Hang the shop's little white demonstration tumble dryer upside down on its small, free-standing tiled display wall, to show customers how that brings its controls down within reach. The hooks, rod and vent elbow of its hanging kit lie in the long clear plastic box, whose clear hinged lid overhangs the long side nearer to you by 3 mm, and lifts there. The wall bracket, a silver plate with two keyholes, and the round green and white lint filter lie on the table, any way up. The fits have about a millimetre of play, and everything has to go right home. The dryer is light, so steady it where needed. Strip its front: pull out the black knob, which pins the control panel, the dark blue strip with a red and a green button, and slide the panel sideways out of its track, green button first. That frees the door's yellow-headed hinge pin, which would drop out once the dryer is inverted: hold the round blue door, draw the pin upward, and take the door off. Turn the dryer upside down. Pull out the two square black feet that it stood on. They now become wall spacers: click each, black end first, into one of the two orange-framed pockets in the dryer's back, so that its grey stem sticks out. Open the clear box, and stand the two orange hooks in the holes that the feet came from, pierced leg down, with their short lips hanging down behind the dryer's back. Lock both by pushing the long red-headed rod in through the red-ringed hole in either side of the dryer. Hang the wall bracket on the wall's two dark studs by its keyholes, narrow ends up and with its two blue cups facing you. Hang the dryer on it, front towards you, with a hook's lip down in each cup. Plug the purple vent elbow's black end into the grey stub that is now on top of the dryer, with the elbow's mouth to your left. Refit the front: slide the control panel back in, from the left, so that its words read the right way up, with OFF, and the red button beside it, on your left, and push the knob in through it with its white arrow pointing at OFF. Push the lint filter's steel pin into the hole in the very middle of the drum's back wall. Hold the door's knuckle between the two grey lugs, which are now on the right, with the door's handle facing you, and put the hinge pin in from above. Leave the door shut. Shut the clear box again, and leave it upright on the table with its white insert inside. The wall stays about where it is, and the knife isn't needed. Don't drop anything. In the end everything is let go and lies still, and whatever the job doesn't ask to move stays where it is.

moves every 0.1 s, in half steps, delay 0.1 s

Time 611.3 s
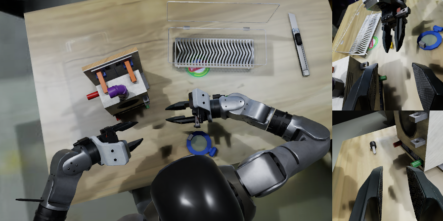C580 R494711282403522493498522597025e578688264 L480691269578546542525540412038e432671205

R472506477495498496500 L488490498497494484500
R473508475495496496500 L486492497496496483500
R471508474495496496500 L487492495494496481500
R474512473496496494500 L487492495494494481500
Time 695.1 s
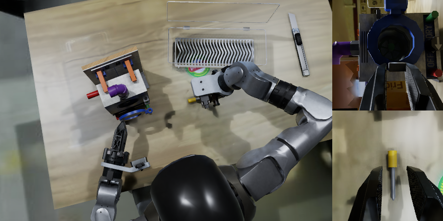C580 R516727297446583487478501598026e575674276 L468708277520501598499600499018e466705187

R497504497 L505490504498498495490
R497504497 L505488504500498494490
R498504495 L508490501500500494490
R500502496 L511490500502502494490
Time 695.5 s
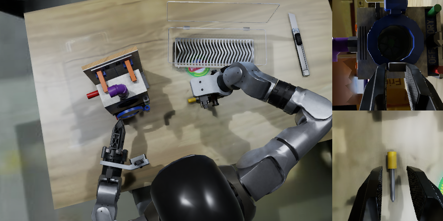C580 R516727297446583487478501598026e575674276 L467708279516503599499600497018e466705188

R500502496 L513490499502504494490
R500502496 L514490497502504494490
R500502496 L514492497502504494490
R500502496 L514492497502504494490
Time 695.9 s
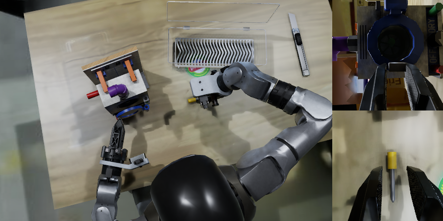C580 R516727297446583487478501598026e575674276 L466708279516504599499600497018e466706188

R500502496 L514492497502504494490
L514492497502504494490
L514492497502504494490
L514492497502504494490
L512494496
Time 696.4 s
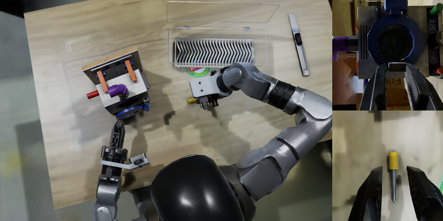C580 R516727296446583486478501597026e575674276 L467708279516503599500600497018e466706188

L510496497
L505498498
L504498500
L504500500
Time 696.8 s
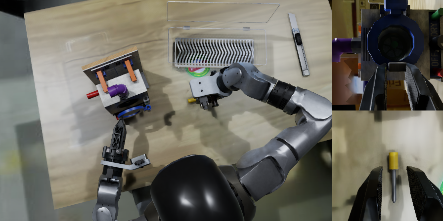C580 R516727296446583486477501597026e574675277 L468707279517502598501600497018e466705188

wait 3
R494510500
R487516500499498502500
R489516502
R493514506
R493512502
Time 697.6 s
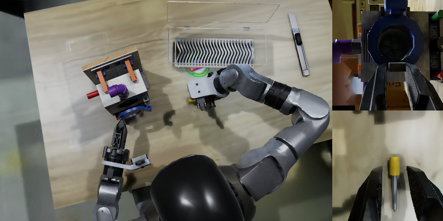C580 R514730296446583485477502597026e573677277 L468707279518502598502600497018e466705188

R491512501
R495510502
R495510502
R495510502
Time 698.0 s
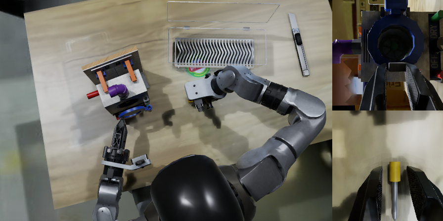C580 R513732295446583485476502597026e572679277 L468707279518502598502600497018e466705188

R495510502
R497506503
R499502504
hold
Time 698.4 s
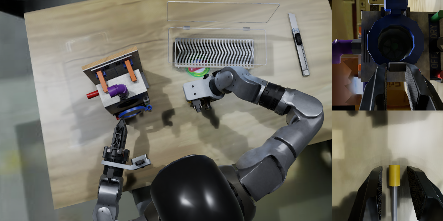C580 R512733295445582485476501597026e572680278 L468707279518502598502600497018e466705188

hold
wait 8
R502502501500500500474
R502502501500500500474
R501502503500500500486
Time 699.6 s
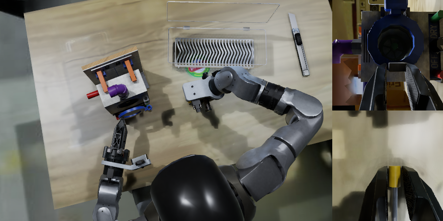C580 R511733295445582485476502597013e571680278 L468707279518502598502600497018e466705188

R502502501500500500490
R502502501500500500490
R502502501500500500490
hold
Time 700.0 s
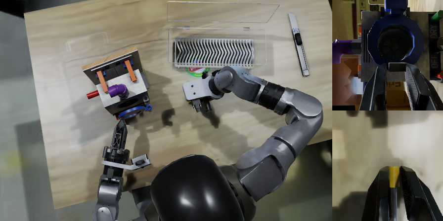C580 R511733296445582485475502597011e571680278 L468707279518502598502600497018e466705188

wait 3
R500490500500502500490
R499478502501502503490
R497466503
R489456500499500508490
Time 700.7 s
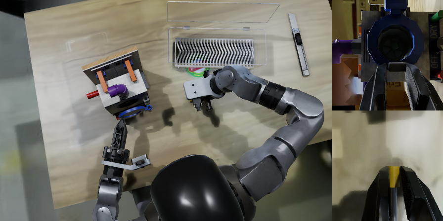C580 R513732297446583487478501597011e572679278 L468707279518502598502600497018e466705188

R484454498498500510490
R485454501498500510490
R482456504500502513490 L499500502500498500490
R478456507501504515490
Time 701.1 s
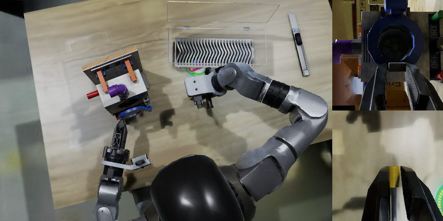C580 R512727298444582488480500598011e573677278 L468707279518502598502600497018e466705188

R475456510501504520490
R477458511501504520490 L497502501
R477456511501504520490
R479460511502506518490
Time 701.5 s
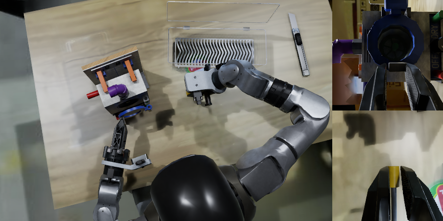C580 R509722300437577491484498599011e573676278 L468707279517502598502600498018e466706188

R479460511502506518490
R479460511502504518490 L499502502501498503490
R477456511502504518490
R477456511502506518490
